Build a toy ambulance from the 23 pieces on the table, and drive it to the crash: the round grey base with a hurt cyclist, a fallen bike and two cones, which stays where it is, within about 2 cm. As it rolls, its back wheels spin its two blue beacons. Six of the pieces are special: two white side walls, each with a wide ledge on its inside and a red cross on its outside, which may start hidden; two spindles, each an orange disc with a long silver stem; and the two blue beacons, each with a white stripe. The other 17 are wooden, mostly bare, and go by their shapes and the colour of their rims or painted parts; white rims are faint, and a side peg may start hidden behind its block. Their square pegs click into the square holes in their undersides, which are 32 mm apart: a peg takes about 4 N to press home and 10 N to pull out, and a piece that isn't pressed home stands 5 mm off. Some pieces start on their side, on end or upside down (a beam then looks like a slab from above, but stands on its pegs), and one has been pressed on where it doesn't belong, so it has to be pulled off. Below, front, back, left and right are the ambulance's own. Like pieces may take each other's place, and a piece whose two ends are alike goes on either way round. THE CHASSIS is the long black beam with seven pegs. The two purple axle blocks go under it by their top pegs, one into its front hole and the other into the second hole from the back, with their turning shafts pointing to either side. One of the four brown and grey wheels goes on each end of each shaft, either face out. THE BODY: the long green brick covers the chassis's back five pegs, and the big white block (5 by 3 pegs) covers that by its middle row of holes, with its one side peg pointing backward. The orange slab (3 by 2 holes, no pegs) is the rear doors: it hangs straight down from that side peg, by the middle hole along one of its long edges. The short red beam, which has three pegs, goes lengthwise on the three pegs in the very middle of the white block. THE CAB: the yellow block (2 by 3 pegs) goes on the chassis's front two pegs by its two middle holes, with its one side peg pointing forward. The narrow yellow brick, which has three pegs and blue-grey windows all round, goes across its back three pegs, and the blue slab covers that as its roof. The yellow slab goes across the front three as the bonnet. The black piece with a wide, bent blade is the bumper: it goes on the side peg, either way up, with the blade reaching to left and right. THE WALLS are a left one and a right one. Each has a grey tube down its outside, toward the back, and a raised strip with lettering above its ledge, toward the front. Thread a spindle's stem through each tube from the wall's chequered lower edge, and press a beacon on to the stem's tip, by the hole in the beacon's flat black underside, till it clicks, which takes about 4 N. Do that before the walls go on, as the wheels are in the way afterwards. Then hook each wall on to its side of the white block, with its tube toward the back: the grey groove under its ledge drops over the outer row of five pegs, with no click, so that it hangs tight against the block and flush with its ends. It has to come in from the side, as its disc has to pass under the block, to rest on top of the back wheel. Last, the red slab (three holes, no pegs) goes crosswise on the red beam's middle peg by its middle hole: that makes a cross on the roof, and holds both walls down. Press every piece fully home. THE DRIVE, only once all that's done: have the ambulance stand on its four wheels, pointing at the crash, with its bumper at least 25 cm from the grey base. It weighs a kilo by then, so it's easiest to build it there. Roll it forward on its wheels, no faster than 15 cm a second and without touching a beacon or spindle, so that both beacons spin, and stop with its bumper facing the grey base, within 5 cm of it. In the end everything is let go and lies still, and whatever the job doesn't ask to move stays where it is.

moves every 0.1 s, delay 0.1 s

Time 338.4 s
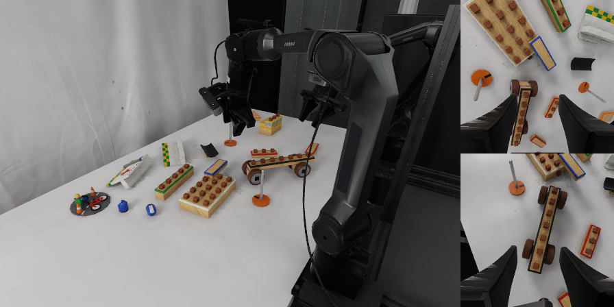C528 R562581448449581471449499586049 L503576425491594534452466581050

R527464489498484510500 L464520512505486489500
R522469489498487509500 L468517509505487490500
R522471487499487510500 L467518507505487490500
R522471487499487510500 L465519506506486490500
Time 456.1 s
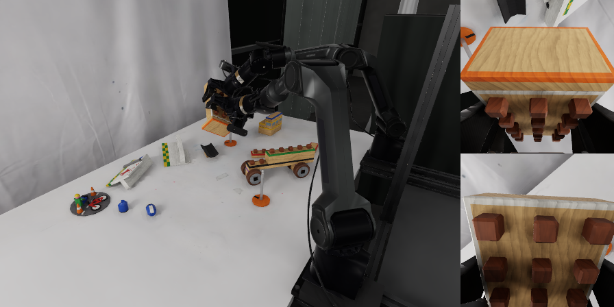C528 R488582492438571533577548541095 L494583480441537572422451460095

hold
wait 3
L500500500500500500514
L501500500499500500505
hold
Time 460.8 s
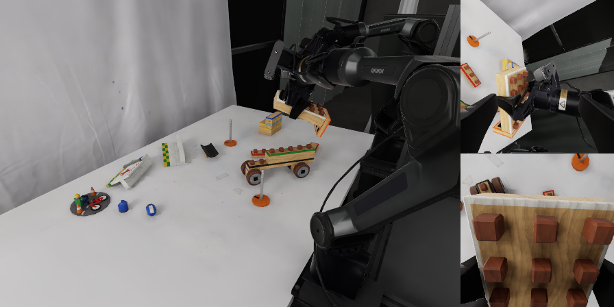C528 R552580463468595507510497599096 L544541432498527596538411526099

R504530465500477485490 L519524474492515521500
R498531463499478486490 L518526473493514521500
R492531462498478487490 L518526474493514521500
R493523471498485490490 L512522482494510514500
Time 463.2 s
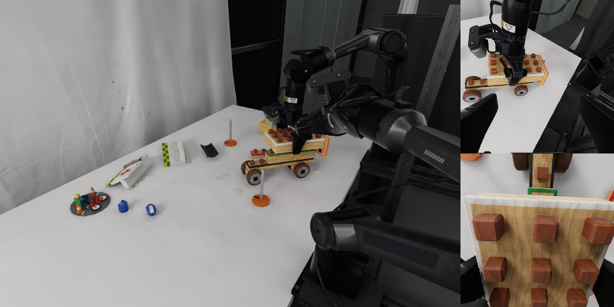C528 R549601446499600500472500596096 L560562403516545588596474496099

L502510498496500498500
L502510498496500498500
L502509499497500498500
L501506499
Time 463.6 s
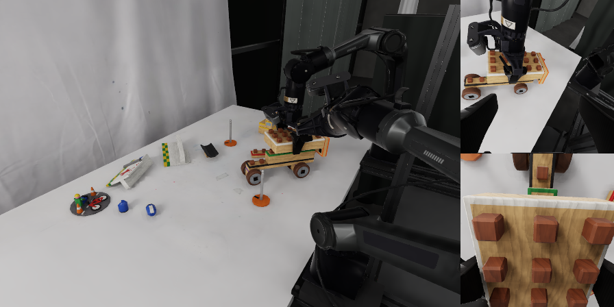C528 R549601446499600500472500596096 L561564402517547587596472497099

L500503500
hold
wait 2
R499502501
R498505502499500499490
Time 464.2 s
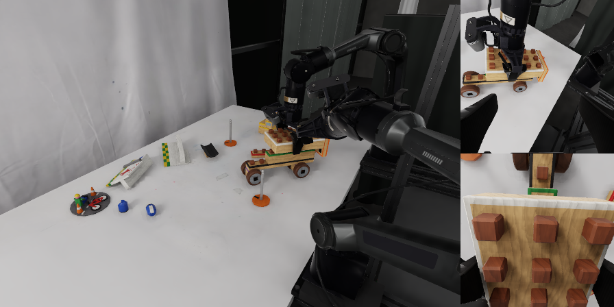C528 R549601446499600500472500596096 L561564402517547586596472497099

R497506503
R497504503
R497501503
R497500502
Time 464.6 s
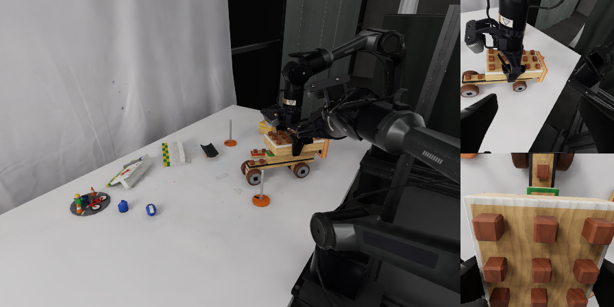C528 R549603446501600500472501596096 L561564402517547586596472497099

R497499502
R498500502
R498500502
R498500502
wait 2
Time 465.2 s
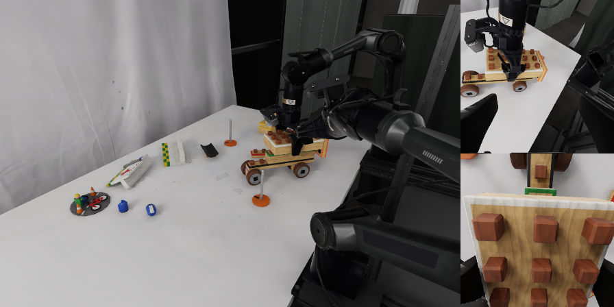C528 R549603447501600499472501596096 L561565402517547586596472497099

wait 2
R498501497
R496501495
R496501496
R498500496
R500500496
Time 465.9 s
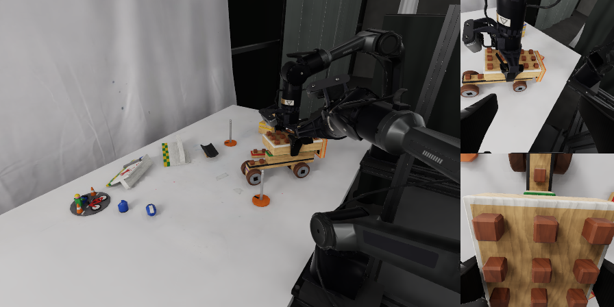C528 R548603447501600499472501596096 L561565402517547586596472497099

R500500496
R500500497
R500500497
R500500497
R500499498
hold
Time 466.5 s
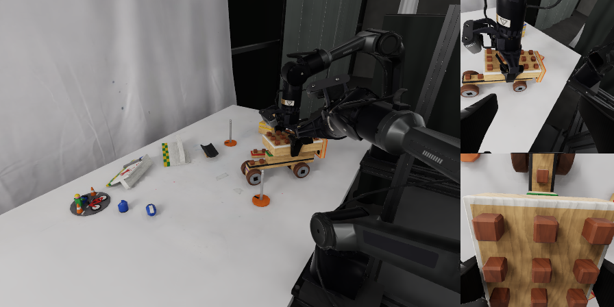C528 R548603446501600499471501596096 L561565402517547586596472497099

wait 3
R500500502
R499500503
R499500503
R500500503
R500503503
R500506503
R500508503
R500507503
R501506503
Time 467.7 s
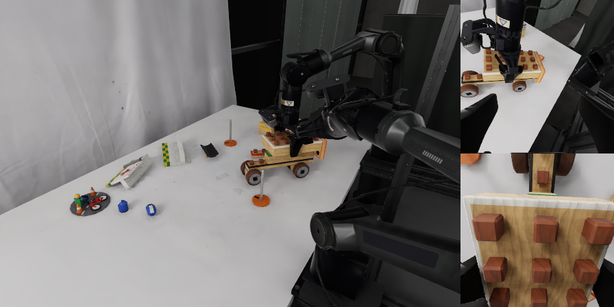C528 R547604446500600499472501596096 L561565402517547586596472497099

R502506503
R502505503
R502505503
R502504502
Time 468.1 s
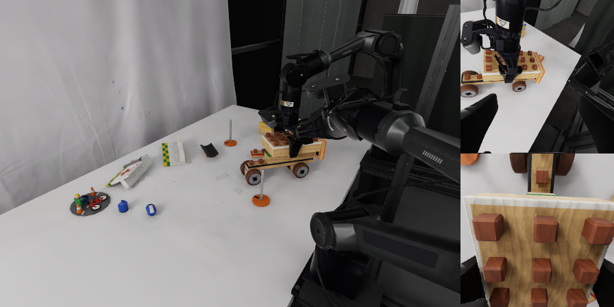C528 R547604446500600499472501596096 L561565402517547586596472497099

R502502502
R501501502
hold
hold
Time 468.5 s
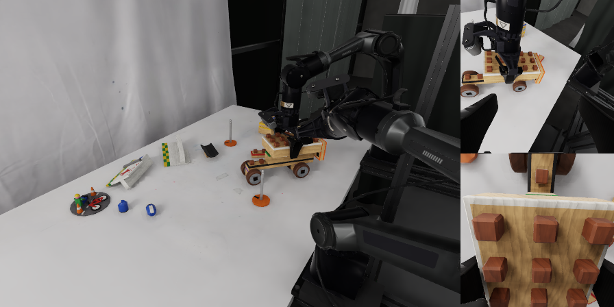C528 R548605446501600499472501596096 L561565402517547586596472497099

hold
R503507499501500498490
R505514498501500497490
R507517498501500496490
R509520499501500495490
R511523499502500494490
R513527500502500492490
R514530500502500491490
R516532500502500490490
R518535501503500489490
R519538501503500488490
R521541502503500487490
R524544502503500486490
R523542502503500487490
R522540502503500487490
R522540502503500487490
R522540502503500487490
R522539502503500487490
R523540502503500487490
R515526500502500492490
R507513498501500496490
R503507498501500498490
R499502498500500500490
R502505499
R502506499
R502506499
R502507499
R502507499
R502506499
R502506499
R502506499
R502506499
R503509499
R505512498501500497490
R507516499501500496490
R509520500501500495490
R511523500502500493490
R511525500502499493490
R513528501502500492490
R516532502502500490490
R518535502503500489490
R520538503503500488490
R522539503503500487490
R525542504503500486490
R527545505504500485490
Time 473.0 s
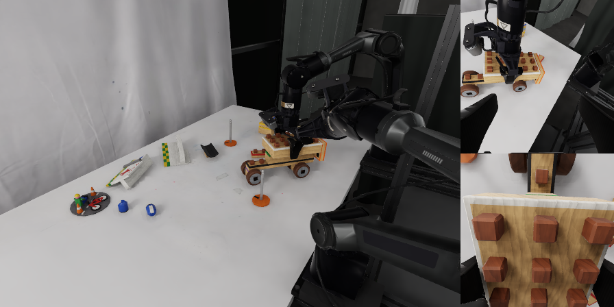C528 R548605446500600499472501596096 L561565402517547586596472497099

R530547505504500483490
R529545505504500483490
R535551506505500480490
R530542505504500483490
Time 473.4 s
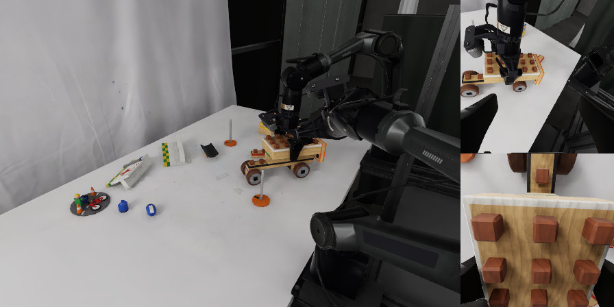C528 R548607446500600499472501596095 L561565402517548586596472497099

R530541504504499484490
R529541505504500484490
R529541505504500483490
R519525504502500489490
R508509502501500495490
R504500500500500498490
R499494498499500500490
R502497499
R502499499
R502499499
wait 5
R501499499500500499514
R501499499500500499505
hold
R501497499
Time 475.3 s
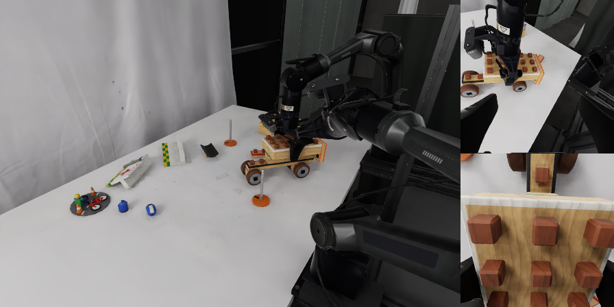C528 R548607446501600499472501596099 L561565402517548586596472497099

R501496499
R500496499
R498483499499500505500
R497470500498500510500
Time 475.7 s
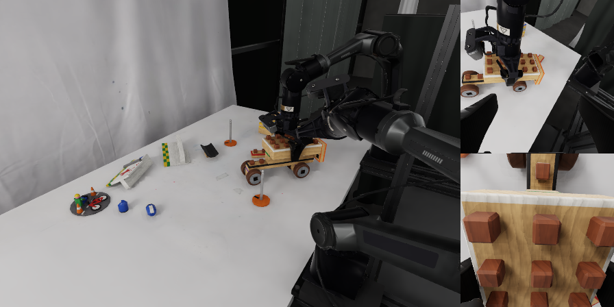C528 R549607446501600499472501596099 L561565402517548586596472497099

R498456501497500515500
R499449502497501518500
R506461516498505514500
R510474529499509510500
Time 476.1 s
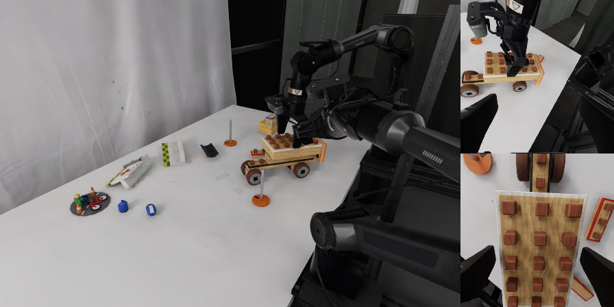C528 R549592447486599496473500596099 L561565402517548586596472497099

R512485537499512507500
R510491541500513505500
R508493543500514505500
R506495544500515504500
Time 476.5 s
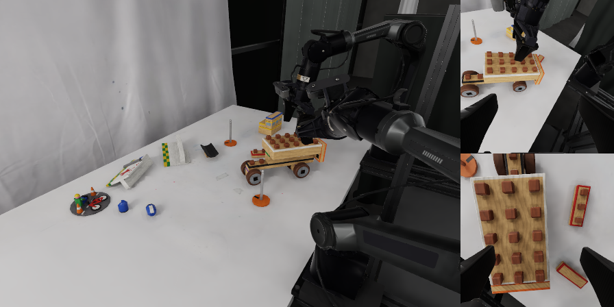C528 R553589457482598497484500599099 L561565402517548586596472497099

R505497545500516504500
R504498546501516504500
R503499545501515504500
R502499546501515503500
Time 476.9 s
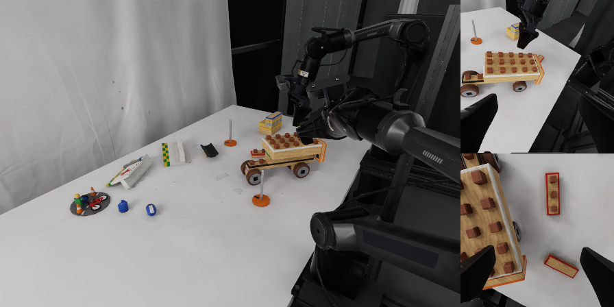C528 R555588473480598501504500600099 L561565402517548586596472497099

R501500547501515503500
R500501547501515503500
R498503547502514503500
R496504548502514502500
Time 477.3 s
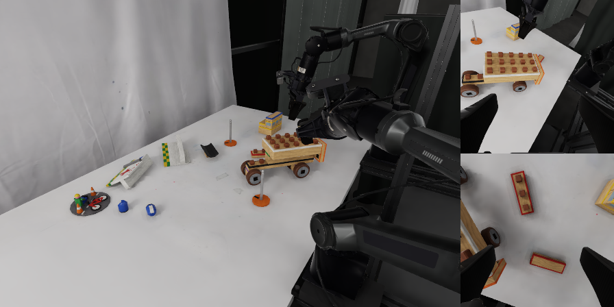C528 R557589487479598504521501598099 L561565402517548586596472497099

R494504548502514503500
R493503550502513503500
R493503551502513503500
R493504550502513503500
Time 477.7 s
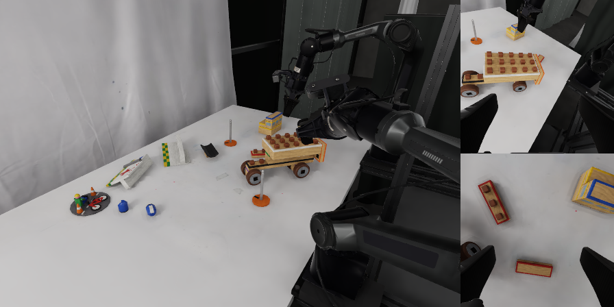C528 R556591501480598507536501593099 L561565402517548586596472497099

R493504550503512503500
R492504550503511502500
R492504550503511502500
R492505550503511502500
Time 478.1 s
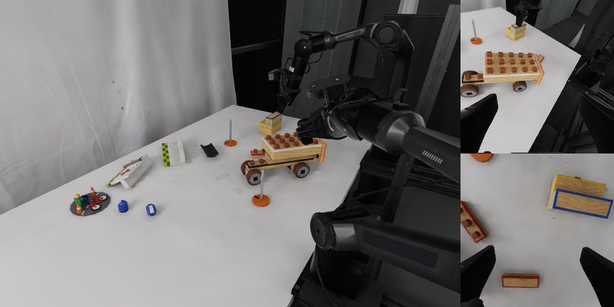C528 R555593515480598509548501588099 L561565402517548586596472497099

R492506548503510502500
R492505543503508502500
R493504536503506502500
R494507526503504502500
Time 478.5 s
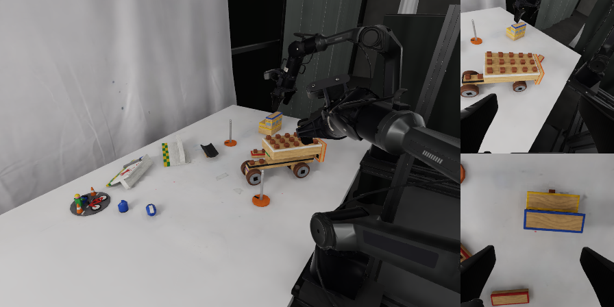C528 R553596527481597511556501583099 L561565402517548586596472497099

R495510519503502502500
R495511514503501502500
R496509512503501502500
R497509510503501501500
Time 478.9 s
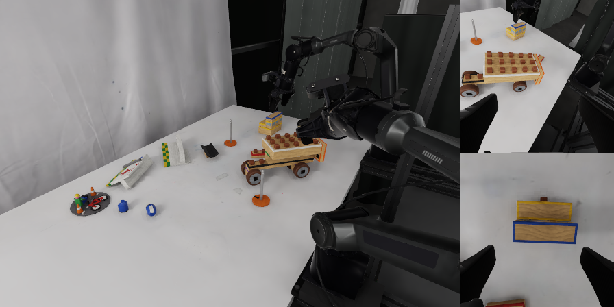C528 R551599531480597513557501582099 L561565402517548586596472497099

R498510509
R499511508
R499511508
R500509507
